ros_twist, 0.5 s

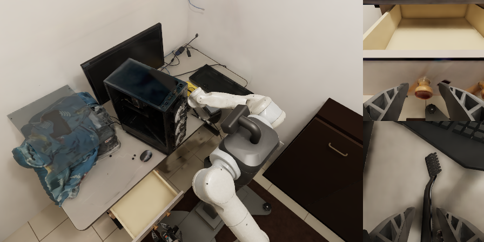R 494 -186 29, 56 14 -82, 9 -99 -11, 31. L 128 411 -61, 84 -7 -54, -8 -100 0, 42. Camera -70 463 1194, 35 -43 -83, -77 -64 1

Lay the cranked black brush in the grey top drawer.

right_twist: {linear: {x: 0.025, y: 0.003, z: -0.036}, angular: {x: 0.00, y: 0.01, z: -0.03}}
right_gripper: {position: 0.026}
left_twist: {linear: {x: 0.000, y: 0.000, z: 0.000}, angular: {x: 0.00, y: 0.00, z: 0.00}}
left_gripper: {position: 0.042}
